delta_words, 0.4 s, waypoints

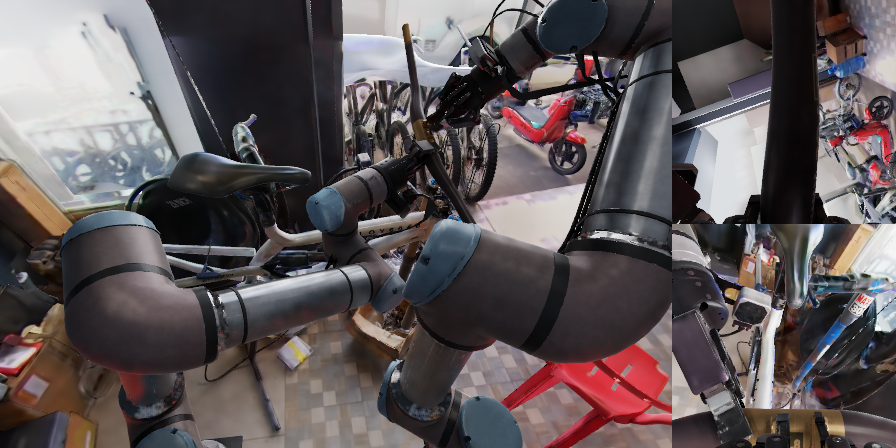R 208 360 653, -61 77 18, -13 -32 94, 19. L 199 419 618, 78 2 63, -25 93 27, 36. Camera 1841, -3 72 69, 100 3 0

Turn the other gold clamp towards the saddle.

R right 20 up 10 near 5 tipaway 21 ccw 5 tipleft 6 open 1 L right 8 down 6 near 4 tipaway 2 cw 3 tipright 9 close 36
